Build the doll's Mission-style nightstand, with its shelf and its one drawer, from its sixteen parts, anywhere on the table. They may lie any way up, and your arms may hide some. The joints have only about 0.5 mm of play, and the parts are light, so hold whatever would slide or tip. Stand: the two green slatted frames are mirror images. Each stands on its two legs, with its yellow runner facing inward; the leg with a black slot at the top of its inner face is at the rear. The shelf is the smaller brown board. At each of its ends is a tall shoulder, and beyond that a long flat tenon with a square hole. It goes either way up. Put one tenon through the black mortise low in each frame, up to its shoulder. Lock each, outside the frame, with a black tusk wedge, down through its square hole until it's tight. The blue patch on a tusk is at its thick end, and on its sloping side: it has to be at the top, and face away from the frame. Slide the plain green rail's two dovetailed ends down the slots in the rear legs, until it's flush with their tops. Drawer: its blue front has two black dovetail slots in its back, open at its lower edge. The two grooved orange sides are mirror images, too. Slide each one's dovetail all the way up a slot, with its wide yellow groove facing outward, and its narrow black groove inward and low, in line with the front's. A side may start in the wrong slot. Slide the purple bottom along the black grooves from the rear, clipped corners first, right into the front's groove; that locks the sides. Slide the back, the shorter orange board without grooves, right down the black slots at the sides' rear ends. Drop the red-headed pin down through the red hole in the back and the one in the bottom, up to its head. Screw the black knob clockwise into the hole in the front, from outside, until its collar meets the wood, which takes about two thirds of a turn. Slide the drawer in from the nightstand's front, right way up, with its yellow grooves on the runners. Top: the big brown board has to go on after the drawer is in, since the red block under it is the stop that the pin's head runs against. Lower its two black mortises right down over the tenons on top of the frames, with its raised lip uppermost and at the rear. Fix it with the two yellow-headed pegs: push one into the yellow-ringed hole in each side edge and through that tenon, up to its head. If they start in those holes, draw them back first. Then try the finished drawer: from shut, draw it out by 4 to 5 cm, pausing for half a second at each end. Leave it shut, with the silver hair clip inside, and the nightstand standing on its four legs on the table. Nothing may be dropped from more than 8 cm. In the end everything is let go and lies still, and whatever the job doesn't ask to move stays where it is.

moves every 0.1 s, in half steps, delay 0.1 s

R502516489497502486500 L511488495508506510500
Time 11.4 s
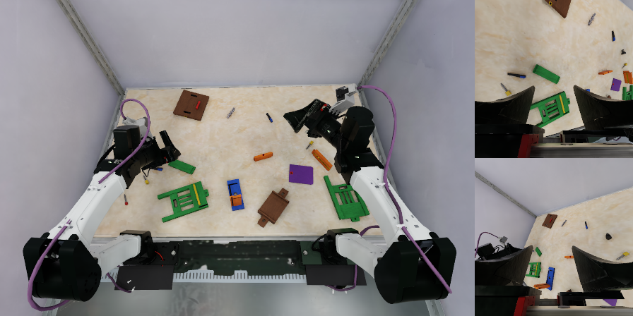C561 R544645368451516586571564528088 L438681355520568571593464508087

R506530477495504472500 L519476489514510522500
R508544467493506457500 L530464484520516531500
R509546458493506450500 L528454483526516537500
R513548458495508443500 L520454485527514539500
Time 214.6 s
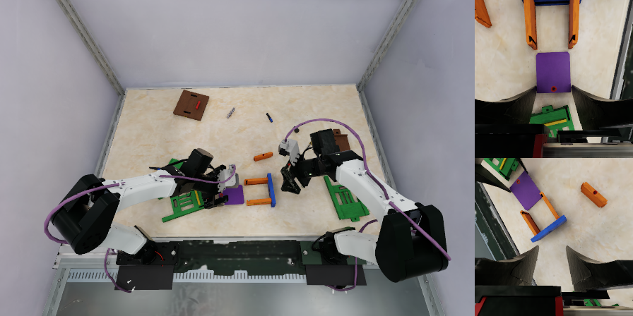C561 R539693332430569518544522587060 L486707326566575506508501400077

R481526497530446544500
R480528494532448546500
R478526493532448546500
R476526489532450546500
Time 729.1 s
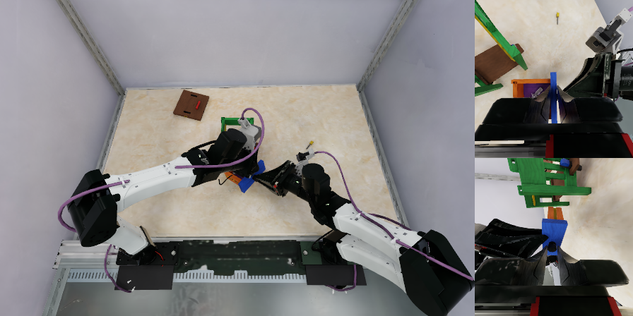C561 R516680332430533564531594485021 L516677340565562544572469438013

R499502497
R498502496
R498504496
R499502497499498497514
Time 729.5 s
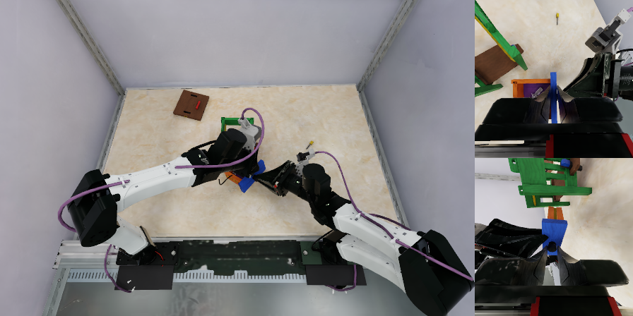C561 R516680332430533564530594485021 L516677340565562544572469437013

R499502497499498497512
R499502497499498497510
R502504504
R504504505 L497504498
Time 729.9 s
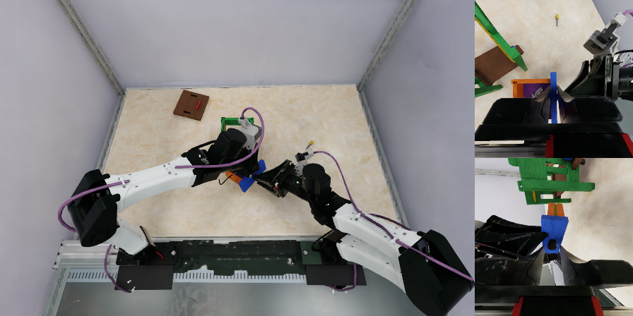C561 R516680331428532561530594485033 L516677340566561545572469437013

R506504506501504496500 L497504498
R514502500501506496500
R524498492501506496500
R529492486502506497500
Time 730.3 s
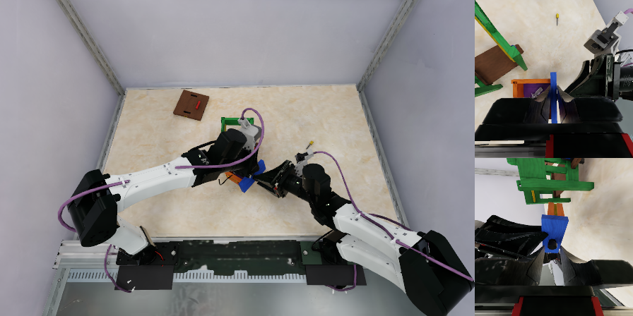C561 R516680330428533561530594485033 L516677340565561545572469437013

R532496485
R529512486496504495500
R528526487491504492500
R524530485489502491500
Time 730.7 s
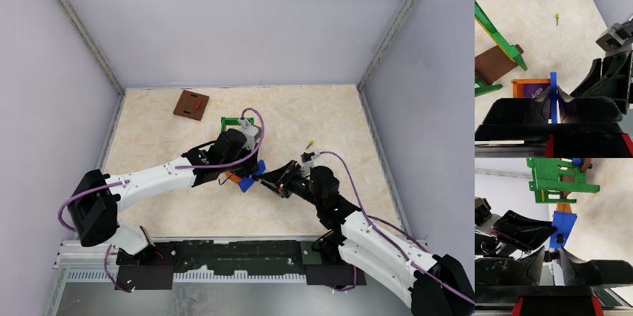C561 R519675329429529564528595489033 L516677340565561545572469437013

R521524483490500493500
R519520482492500494500
R517518485493500496500
R511520488493498496500
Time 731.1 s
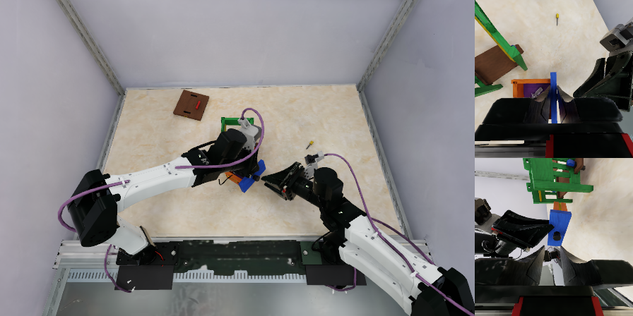C561 R522675327429530564529595487033 L516677340565561545572469437013

R508522491493498496500
R506524494493498496500
R505520496
R505518496
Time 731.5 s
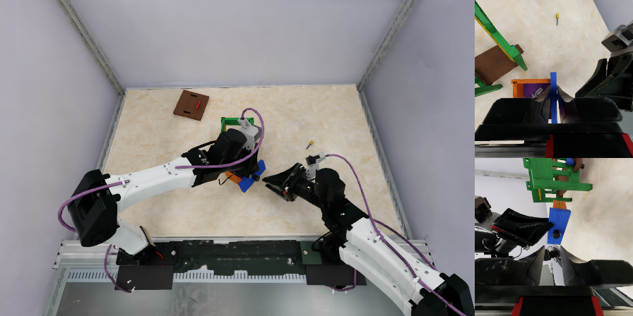C561 R522675326429531564530595487033 L516677340565561545572469437013

R505518496
R504516498
R504512498
R501504498
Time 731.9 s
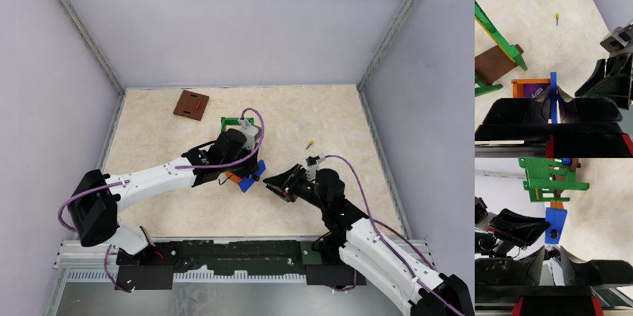C561 R523677326429533563531594486033 L516677340565561545572469437013

hold
hold
hold
hold
R505478496502500501523 L493492493506516502490
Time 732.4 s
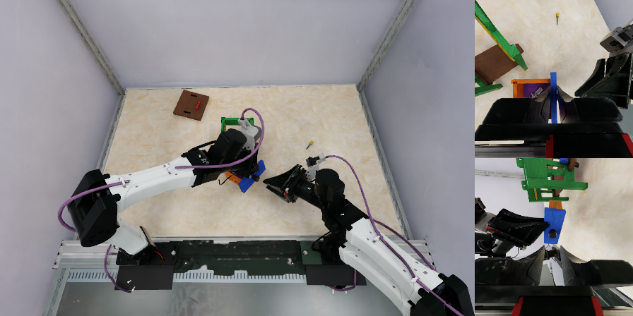C561 R523677326429533563531594485033 L516677340565562544572469438013

R511458491502500501523 L485486487511528505490
R518434491508496498517 L480484479517542507490
R521408497517494499500 L481478475519550508490
R519412511527488496500 L483478472522556507490
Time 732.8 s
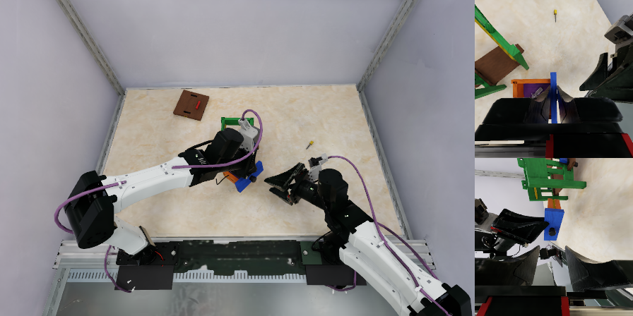C561 R525673324430533563531594486056 L513677339567562541567474430013

R513434516530482491500 L487482469521558509490
R507458522534476489500 L487486469521560509490
R500462524538472490500 L487486469521560509490
R496454531546470492500 L488482471522562507490
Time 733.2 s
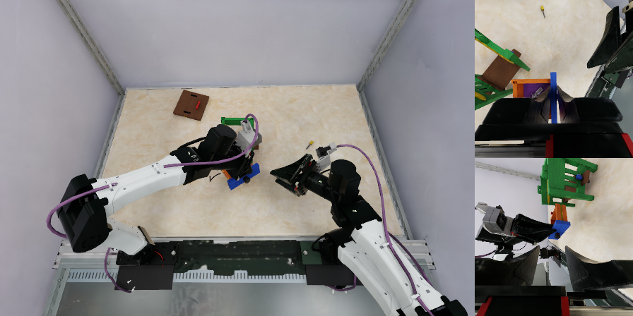C561 R529668328428530562536593498056 L510676336572563528548484414013

R494442534555470493500 L489476473523562506490
R492434538561470495500 L494470477522562503490
R492434540564470495500 L498464482521560502490
R493438543564472495500 L501462491520554499490
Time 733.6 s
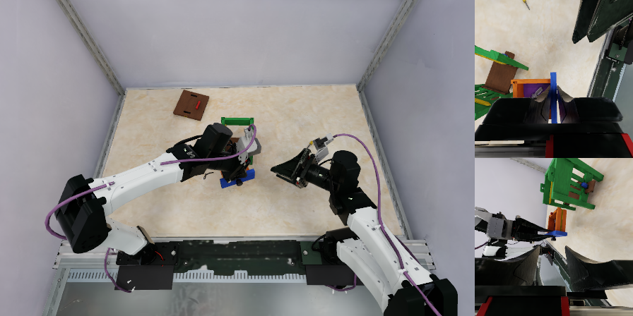C561 R529667332422524558539591514056 L506677333573566517529492405013

R493442546564472495500 L504468498518550498490
R493446546564472495500 L507478497511536498490
R493448546567474494500 L509488494506526499490
R492450548567474494500 L513492492499520497490
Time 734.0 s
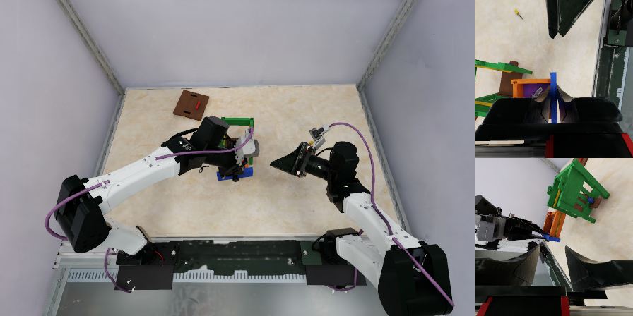C561 R528667339416517552538586534056 L505673334575565510512500401013

R492454548565474493500 L514492493498516496490
R493458550565474493500 L516490494499512494490
R494462552565476493500 L516488498499510494490
R494468549562476494500 L514488500499508494490
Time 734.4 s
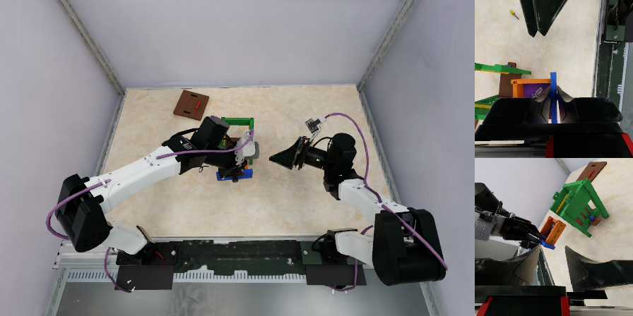C561 R528666345411509545536575556056 L505674333575566506508500400013

R494472549562476494500 L512490501499506494490
R493476550560476492500 L506496499
R493480550560476492500
R493486550559476491500
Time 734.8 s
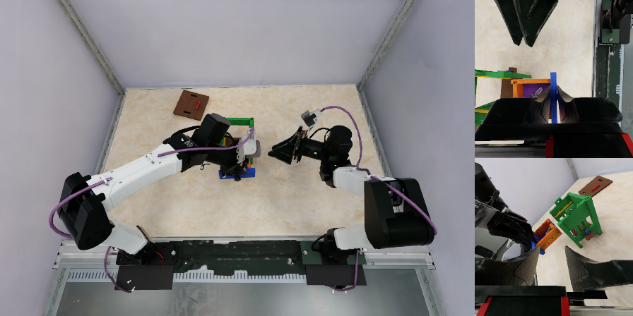C561 R526667353406503534529558576056 L507672333577564503505500400013

R493490550558476493500
R491498549556478492500
R488502550555478493500
R487510549555478493500
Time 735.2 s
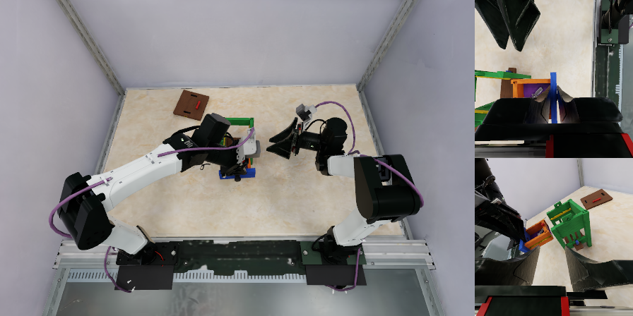C561 R525670359403500524522540589056 L507672333577564503504500400013

R485514550553476492500
R484520549552478491500
R483524547549478492500
R480530540543480493500
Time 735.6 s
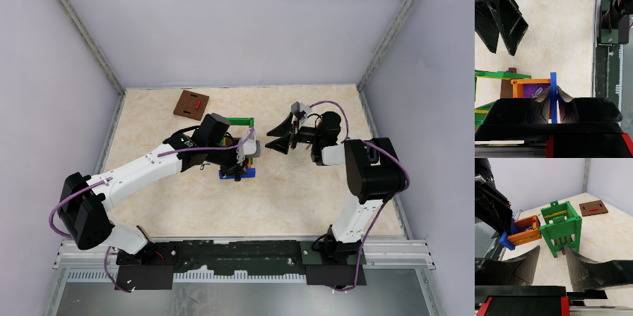C561 R524674367401499514514517597056 L507672333577564503504500400013

R477540535535482495500
R474542524522486496500
R477538516514490497500
R478532512510494499500
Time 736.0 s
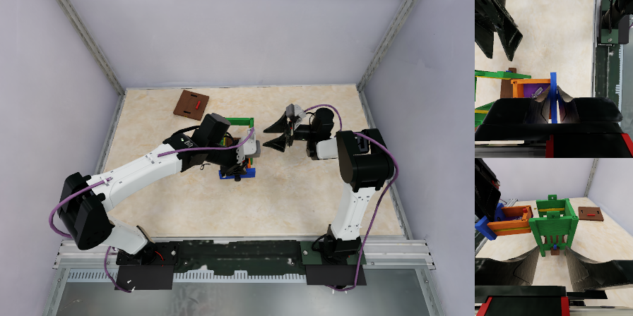C561 R522680371400500508508504600056 L507672333577564503504500400013

R481528511507496500500
R482520512506496499500
R484512513507498500500
R484506513507498500500
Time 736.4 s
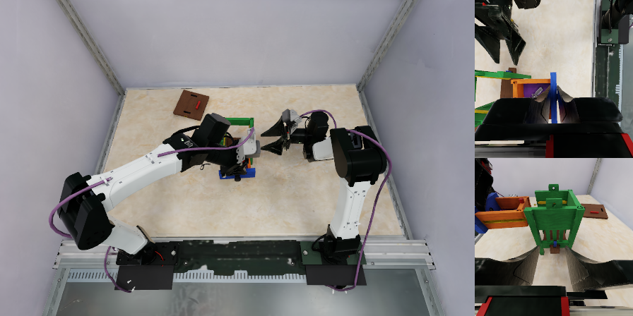C561 R520686371400501506506502600056 L507672333577564503504500400013

R485512512
R484516509
R485514512
R485510512
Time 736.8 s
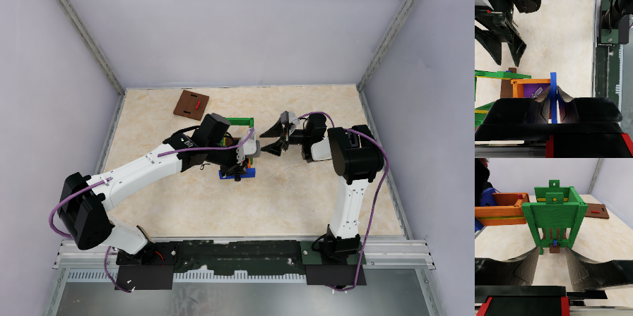C561 R519689371400501505505502600056 L507672333577564503504500400013

R487504513
R488498514
R491494513
R491494513
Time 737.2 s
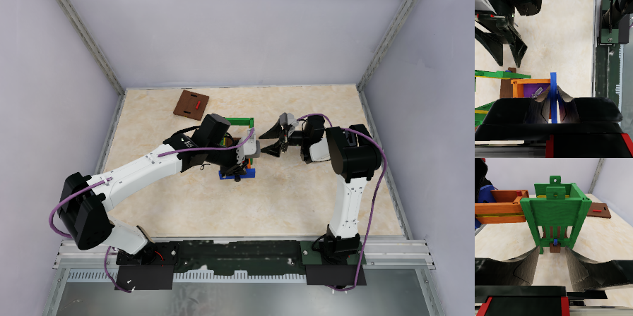C561 R519690371400501505505502600056 L507672333577564503504500400013

R491494513
R491494513
R492496512
R494500508
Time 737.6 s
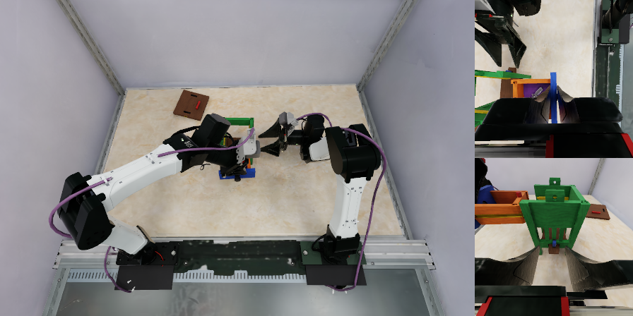C561 R518689371400500504504500600056 L507672333577564503505500400013

R498502503
hold
hold
hold
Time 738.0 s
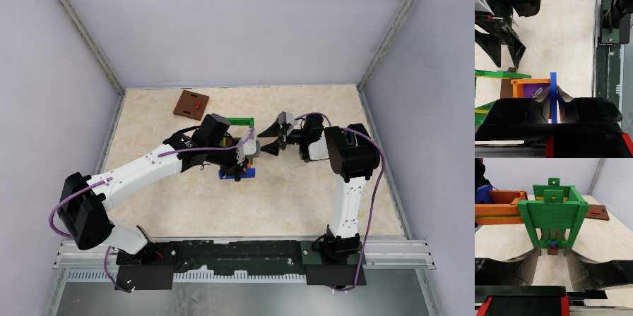C561 R518690372400500505505500600056 L507672333577564504505500400013

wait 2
R488500499
R480498501
R473498501
R479500503
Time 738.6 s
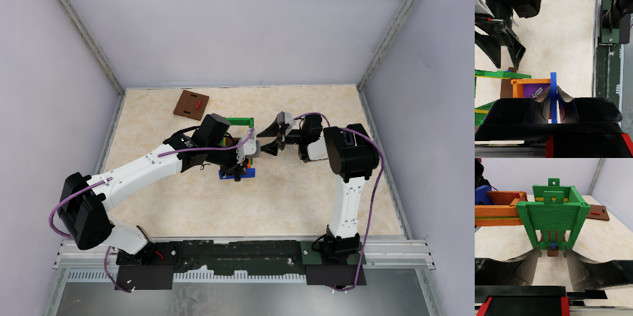C561 R516689372400500504504499600056 L507672333577564504505500400013

R486502503
R491504503
R491502503
R486502503
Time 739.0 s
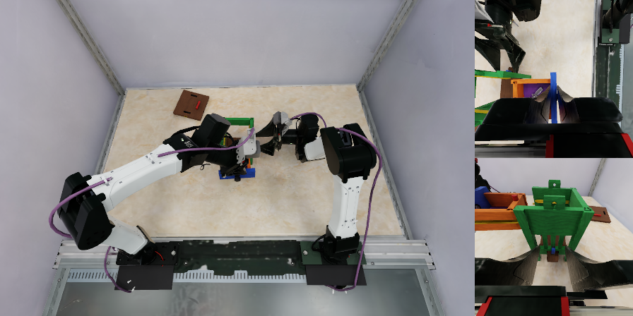C561 R513689372400500504504499600056 L507672333577564504505500400013

R486502503
R486502503
R492502502
R496502502
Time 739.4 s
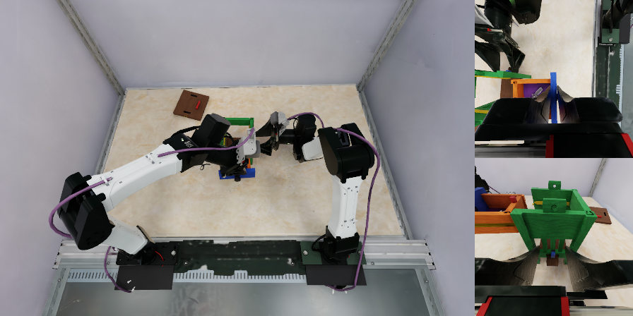C561 R511689372400500504504498600056 L507672333577564504505500400013

hold
hold
hold
hold
R500504500494500501476
